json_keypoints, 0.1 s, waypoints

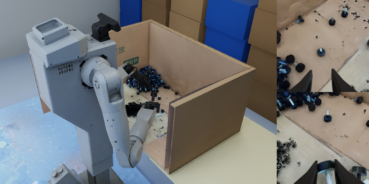R 499 30 51, 66 56 -49, 64 -77 -1, 25. L 570 175 111, 55 -52 -65, -69 -73 0, 29. Camera -571 -1246 1305, 49 67 -56, 81 -59 0
{"right": {"points": [419.8, -37.7, 109.3, 485.2, 47.1, 50.8, 513.8, 13.0, 50.3]}, "left": {"points": [504.2, 237.9, 189.1, 553.5, 157.7, 110.7, 587.1, 193.2, 110.8]}}

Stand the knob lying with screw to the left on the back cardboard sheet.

{"right": {"points": [416.8, -40.1, 115.4, 486.4, 39.8, 56.6, 507.9, 13.9, 56.5]}, "left": {"points": [503.3, 239.8, 188.3, 553.6, 159.6, 110.5, 587.6, 196.1, 110.9]}}
